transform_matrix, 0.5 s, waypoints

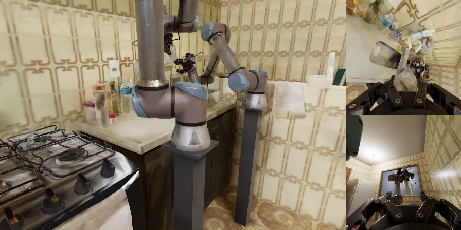R 452 -195 522, -31 89 35, 94 34 -5, 87. L 408 -10 574, 27 -68 -68, 26 -62 74, 65. Camera -404 1016 546, 59 -76 -28, -79 -61 0
right matrix: 0.160 0.939 -0.306 0.452 -0.311 0.342 0.887 -0.195 0.937 -0.047 0.346 0.522; gripper: 0.087
left matrix: 0.927 0.257 0.273 0.408 0.375 -0.625 -0.685 -0.010 -0.006 0.737 -0.675 0.574; gripper: 0.065

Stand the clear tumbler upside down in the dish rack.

right matrix: 0.212 0.931 -0.298 0.446 -0.536 0.366 0.761 -0.148 0.817 -0.001 0.576 0.557; gripper: 0.088
left matrix: 0.927 0.222 0.302 0.410 0.374 -0.535 -0.757 -0.054 -0.007 0.815 -0.579 0.624; gripper: 0.025
